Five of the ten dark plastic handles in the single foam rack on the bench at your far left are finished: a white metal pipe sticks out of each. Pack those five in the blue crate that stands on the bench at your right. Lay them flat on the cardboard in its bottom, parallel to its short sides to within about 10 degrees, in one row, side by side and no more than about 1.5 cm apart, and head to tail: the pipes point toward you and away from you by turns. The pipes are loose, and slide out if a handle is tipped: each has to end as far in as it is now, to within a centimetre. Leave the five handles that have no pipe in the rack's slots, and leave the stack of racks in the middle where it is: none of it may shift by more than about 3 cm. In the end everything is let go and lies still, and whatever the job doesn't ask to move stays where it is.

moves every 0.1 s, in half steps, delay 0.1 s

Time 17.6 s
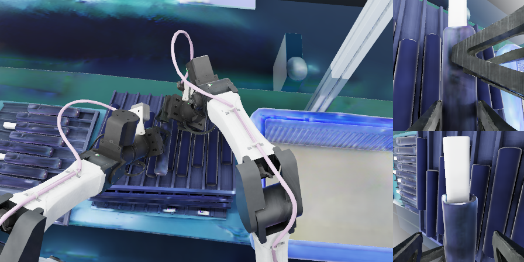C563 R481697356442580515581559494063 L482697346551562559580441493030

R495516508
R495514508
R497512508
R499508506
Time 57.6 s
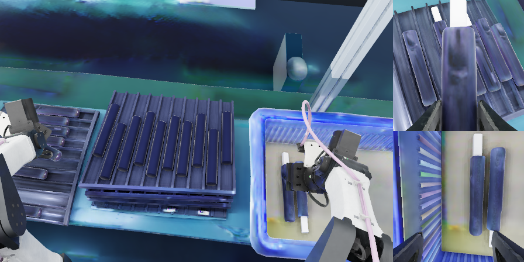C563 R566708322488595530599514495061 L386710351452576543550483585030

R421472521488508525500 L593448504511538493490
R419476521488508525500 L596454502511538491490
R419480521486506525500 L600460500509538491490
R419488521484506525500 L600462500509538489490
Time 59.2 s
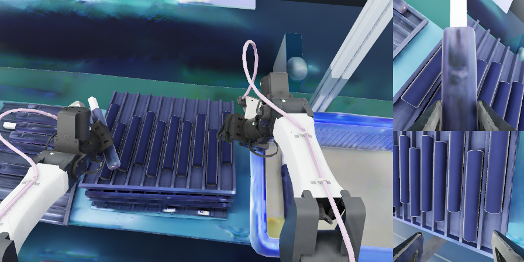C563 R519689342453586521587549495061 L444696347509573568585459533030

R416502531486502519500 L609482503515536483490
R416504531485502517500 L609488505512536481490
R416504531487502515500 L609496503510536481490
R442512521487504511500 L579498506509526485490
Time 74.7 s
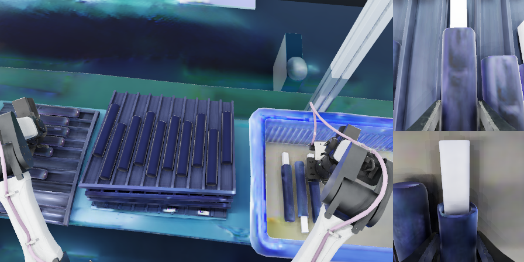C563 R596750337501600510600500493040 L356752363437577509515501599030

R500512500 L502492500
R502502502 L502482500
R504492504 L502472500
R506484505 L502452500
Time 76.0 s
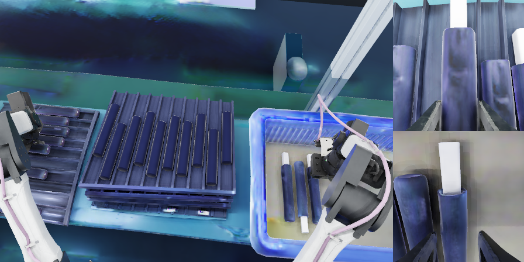C563 R597742336500600508600501492037 L356745362439579506515504599030

R508440505 L495446512508500503490
R509438509506500498500 L495446512508500503490
R511438511508500497500 L495446512508500503490
R511438513508500497500 L495450512508500503490
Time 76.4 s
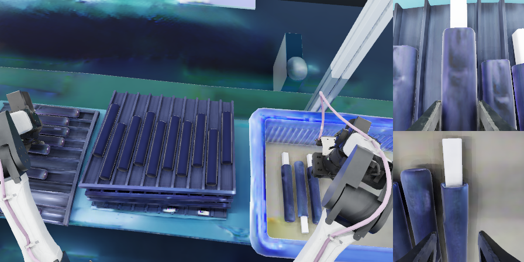C563 R597739335499600507600502493037 L356743362438579507515503599030

R509440511508500497500 L497466506504500504490
R509442511508500497500 L500490500
R509448511508500495500 L503508494
R509452513508500495500 L503512492
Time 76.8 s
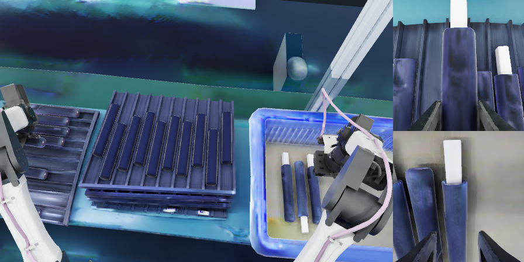C563 R597736335499600506600502493037 L355737364437577510515499599030

R509456513508500495500 L503512494
R511456513508500495500 L502510496
R511458513508500495500 L500508498
R511458513510500495500 L500508498
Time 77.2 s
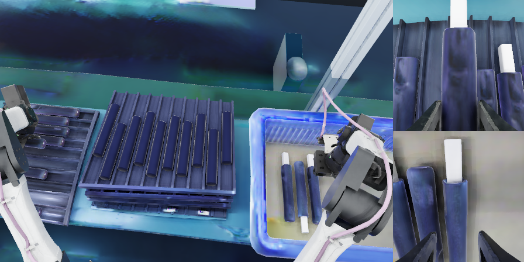C563 R597735335499600506600502493037 L356737363437577509515500599030

R509462513508500495500 L500508498
R507476507 L500508498
R502494502 L500508498
R500506496 L502508498
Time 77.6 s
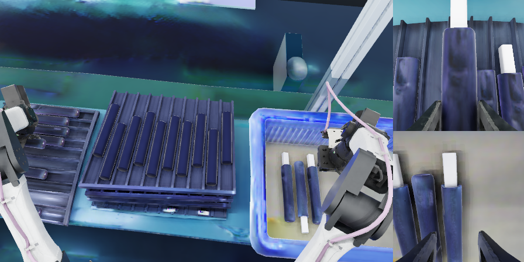C563 R599730338501599511600499493037 L355737363437577509515500599030

R498508494 L502508500
R498506496 L502508500
R498506498 L500508498
R498506498 L500506500
R498506498
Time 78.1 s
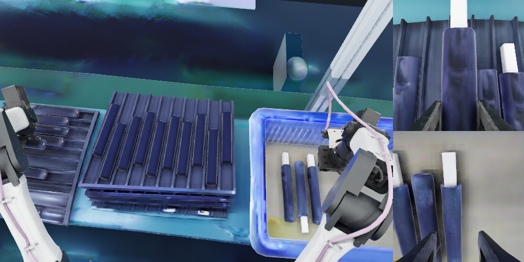C563 R599730337501599510600499493037 L356738363437577508514501599030

R498506498
R498506498
R498506498
R498494498500492498500 L500482502502510500490
R498482498501486494500 L502466502504518500490
R488460499503474488500 L522440502504534498490
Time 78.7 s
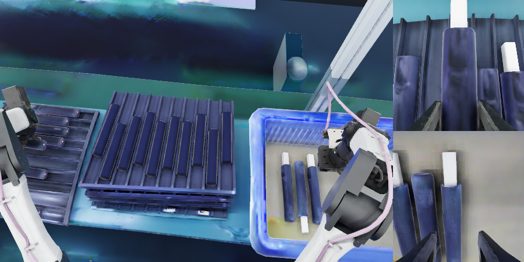C563 R599730337501599510600499494037 L356739362437578508516502599030

R478440500504464482500 L537402511510546497490
R468426505508458477525 L546376526518554501490
R457428512510454475525 L555372536522558500490
R465452509508464481515 L545406536520546500490
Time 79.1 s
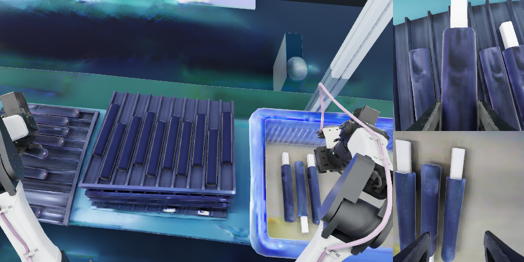C563 R594722336507599513599492512061 L363730358442579520536503593030

R464464507508464481500 L557426529514548499490
R463464509510464479500 L568434524512552497490
R471468508510470481500 L560440517512544497490
R463460519514466481500 L564426523516546497490
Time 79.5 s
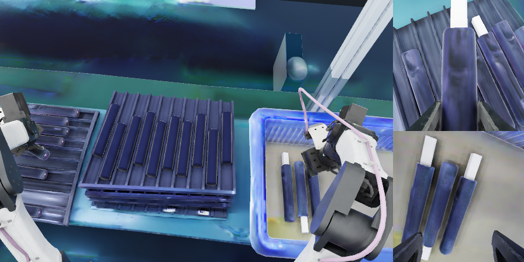C563 R587718334510598516594485530062 L372724357449580531554502584030

R460458521516464481500 L569420528518550497490
R467468515515470483500 L560432523516542497490
R459466515517468483500 L568432522516548497490
R457464518519464482500 L576434518516550497490
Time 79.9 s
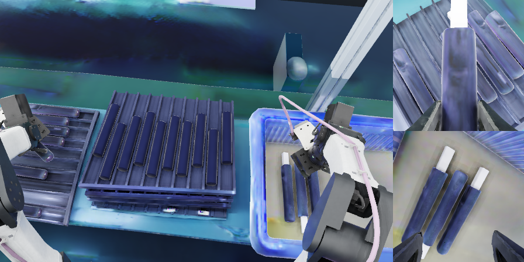C563 R581714335513596523587478543062 L380718357457580542569499573030

R465470517517470485500 L565444513514544497490
R460466521519466484500 L574436516516548495490
R456466522521464484500 L580434518516550495490
R461472517517470487500 L571444512514544495490
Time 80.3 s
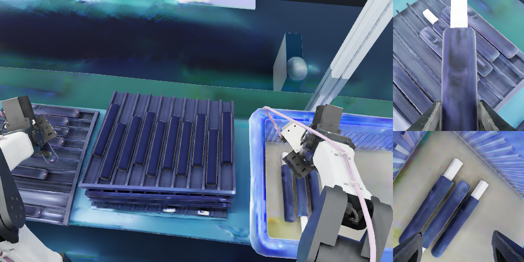C563 R574711335514594530577470556062 L390713356467580551581497558030

R455468520521468486500 L581444509512548495490
R452466522523464486500 L587446505509552493490
R457472518519470488500 L574454502507544493490
R452468522523466490500 L582450501509548493490
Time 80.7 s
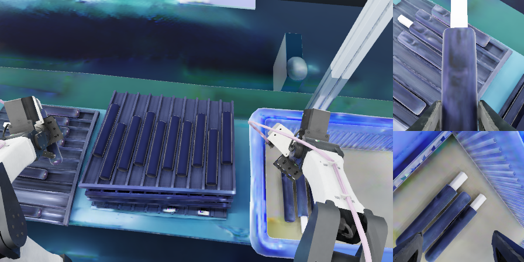C563 R566709335514592538565463566062 L400708356479579557591495541030

R448468524525464490500 L590450499509550493490
R453472518521470492500 L578456496509544493490
R448468522524466494500 L586454497509548491490
R444466525528462494500 L592452494509552491490
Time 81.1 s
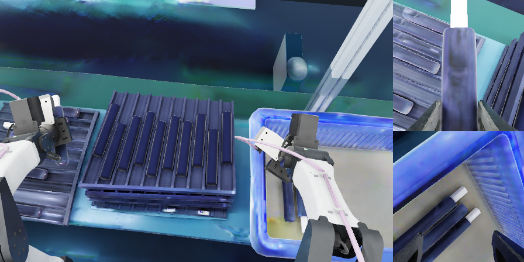C563 R560706336510588546553456573062 L410704355491579560597493523030

R451472520524468496500 L580458495507544491490
R444470521524464496500 L590456493507548491490
R438468523528462496500 L596456490507552489490
R446472521524466498500 L580458493509544491490
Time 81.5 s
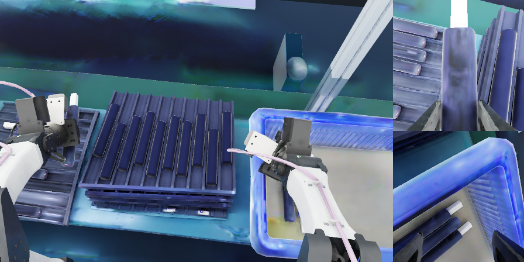C563 R553704336504584554539449577062 L420702353504580559600492504030

R441470519526464498500 L588452495509548489490
R438466523528462500500 L594448494511552489490
R445470519526466500500 L582450497511544489490
R437468519526462500500 L590442499513548489490
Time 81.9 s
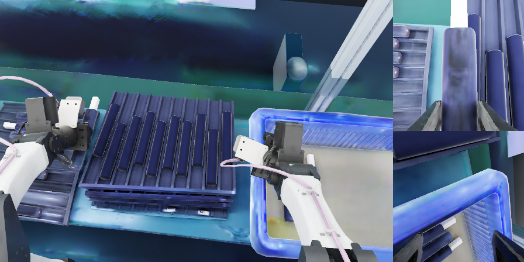C563 R545703337495580560525443578062 L431702350518582555598489484030

R433466520528460502500 L594438500513552489490
R441470517526466502500 L581440503513544489490
R437470517528464504500 L588442501513548487490
R433466518530460504500 L596448494511550487490
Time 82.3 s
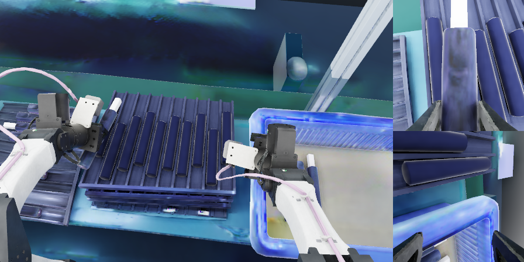C563 R538701337484575564512437577062 L441699349529581551593488466030

R441468517526466504500 L582452495511544487490
R435466515529462506500 L592458492509548485490
R429464516529458506500 L596464490507552485490
R439468513525464506500 L582468491505544486490
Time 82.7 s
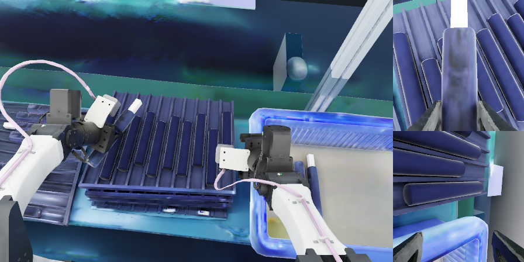C563 R530700338472570566500431572062 L451697348540580545585487449030

R433468514527462508500 L589472489503548486490
R429472512527458508500 L595472486503550486490
R437480509523464508500 L581472489503544486490
R430484508523462510500 L589476487503546484490
